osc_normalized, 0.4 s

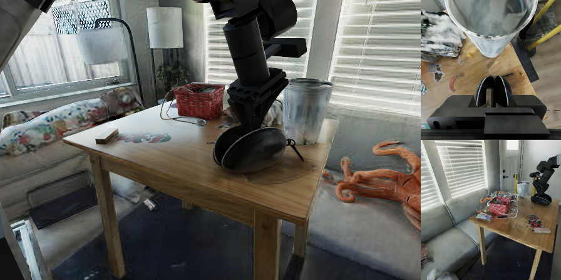R 477 -155 67, 41 -6 -91, -14 -99 0, 21. Camera 105 -440 244, 62 67 -40, 73 -68 -1

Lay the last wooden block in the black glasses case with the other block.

[-0.179, 0.231, 0.174, 0.006, 0.008, 0.214, 0.41]
